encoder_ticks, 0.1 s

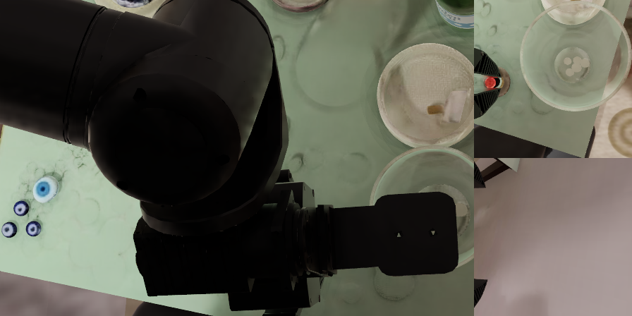R joints 9 -9 -17 -116 10 46 39, 471 -348 167, 79 19 -59, 24 -97 2, 94. L joints -55 13 -103 -97 104 68 55, 172 -12 32, 0 0 -100, -97 -26 0, 12. Camera 183 -173 859, 6 27 -96, 21 -94 -25
2152,1944,1850,730,2161,2571,2490,94,1428,2196,877,946,3233,2817,2676,12

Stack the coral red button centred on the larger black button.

2152,1944,1850,730,2161,2571,2490,94,1428,2196,877,949,3229,2818,2672,9
